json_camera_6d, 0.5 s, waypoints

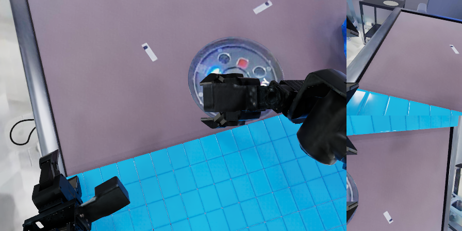R 71 -28 890, -60 2 80, -3 -100 0, 66. L -218 103 845, -15 -49 86, 39 77 51, 67. Camera 925, 0 -33 -94
{"right": {"position": [0.071, -0.028, 0.890], "rotation": [-0.799, 0.020, -0.601, -0.028, -1.000, 0.003], "gripper": 0.066}, "left": {"position": [-0.218, 0.103, 0.845], "rotation": [0.910, -0.409, -0.071, 0.385, 0.769, 0.510], "gripper": 0.067}}

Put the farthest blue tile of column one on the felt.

{"right": {"position": [0.053, -0.013, 0.891], "rotation": [-0.816, 0.184, -0.547, -0.235, -0.972, 0.024], "gripper": 0.066}, "left": {"position": [-0.208, 0.127, 0.847], "rotation": [0.959, -0.268, 0.091, 0.196, 0.860, 0.472], "gripper": 0.067}}
